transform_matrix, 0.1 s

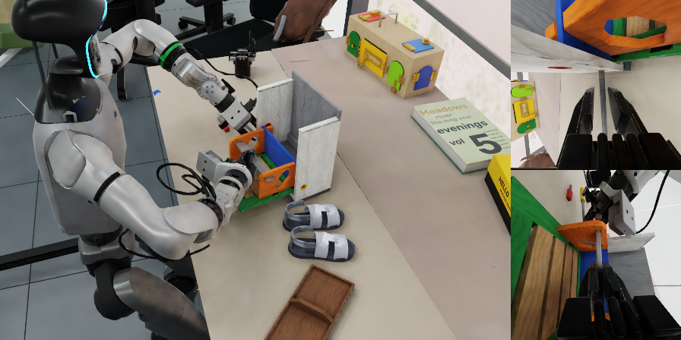R 315 31 93, 45 88 -17, 23 7 97, 6. L 355 154 53, 62 -24 -74, -78 -22 -58, 20. Camera 159 -756 767, 16 73 -67, 98 -21 0
right matrix: -0.864 0.228 0.449 0.315 0.475 0.071 0.877 0.031 0.169 0.971 -0.169 0.093; gripper: 0.006
left matrix: 0.028 -0.782 0.623 0.355 -0.944 -0.225 -0.240 0.154 0.328 -0.581 -0.745 0.053; gripper: 0.020

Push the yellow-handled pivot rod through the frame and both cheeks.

right gripper: 0.000
left matrix: 0.020 -0.782 0.624 0.347 -0.938 -0.230 -0.259 0.181 0.346 -0.580 -0.738 0.050; gripper: 0.036
